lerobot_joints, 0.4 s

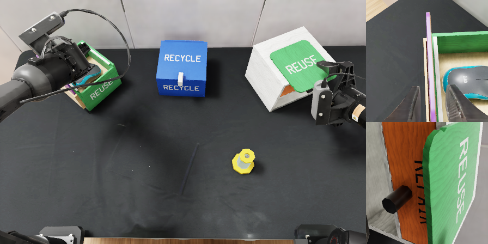R joints -23 93 -33 -62 -39 -59, 387 -333 142, 84 26 -48, 45 17 88, 99. L joints -18 100 -67 54 54 -97, 413 329 188, 47 53 -70, 75 -66 0, 20. Camera -1 -5 718, 44 3 -90, 0 -100 -3
{"right_j1.pos": -23.3, "right_j2.pos": 93.0, "right_j3.pos": -32.9, "right_j4.pos": -62.5, "right_j5.pos": -39.4, "right_j6.pos": -58.7, "right_grip.pos": 99, "left_j1.pos": -18.4, "left_j2.pos": 100.3, "left_j3.pos": -67.2, "left_j4.pos": 53.9, "left_j5.pos": 53.6, "left_j6.pos": -96.6, "left_grip.pos": 20}

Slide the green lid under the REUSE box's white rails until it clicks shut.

{"right_j1.pos": -25.8, "right_j2.pos": 98.1, "right_j3.pos": -35.7, "right_j4.pos": -61.2, "right_j5.pos": -56.3, "right_j6.pos": -63.3, "right_grip.pos": 98, "left_j1.pos": -18.4, "left_j2.pos": 100.3, "left_j3.pos": -67.2, "left_j4.pos": 53.9, "left_j5.pos": 53.6, "left_j6.pos": -96.6, "left_grip.pos": 20}
